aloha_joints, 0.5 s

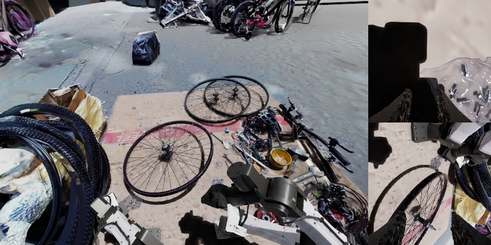R joints 53 40 73 -81 -18 -115, 45 -79 313, 14 70 -70, 3 70 71, 49. L joints 52 45 13 -34 10 14, 128 346 16, 38 21 -90, 57 -82 5, 29. Camera -119 8 894, 69 -5 -72, -9 -100 -2
[0.908, 0.783, 0.222, -0.589, 0.168, 0.245, 0.31, 0.924, 0.695, 1.283, -1.412, -0.315, -2.010, 0.52]

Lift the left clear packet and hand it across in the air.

[0.935, 0.672, 0.293, -0.829, 0.135, 0.241, 0.32, 0.924, 0.695, 1.283, -1.412, -0.315, -2.010, 0.53]
